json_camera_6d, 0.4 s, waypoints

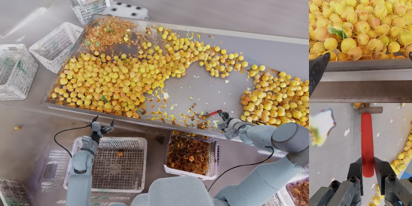R 431 62 1166, -20 -37 91, -50 -76 -41, 17. L -298 87 1073, 19 -67 72, 98 18 -9, 101. Camera 1492, -1 -50 -87
{"right": {"position": [0.431, 0.062, 1.166], "rotation": [-0.843, 0.537, 0.035, -0.501, -0.760, -0.414], "gripper": 0.017}, "left": {"position": [-0.298, 0.087, 1.073], "rotation": [0.068, -0.719, -0.691, 0.979, 0.182, -0.094], "gripper": 0.101}}

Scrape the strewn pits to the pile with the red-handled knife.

{"right": {"position": [0.431, 0.083, 1.156], "rotation": [-0.865, 0.500, 0.048, -0.475, -0.783, -0.402], "gripper": 0.000}, "left": {"position": [-0.298, 0.087, 1.073], "rotation": [0.068, -0.719, -0.691, 0.979, 0.182, -0.094], "gripper": 0.101}}
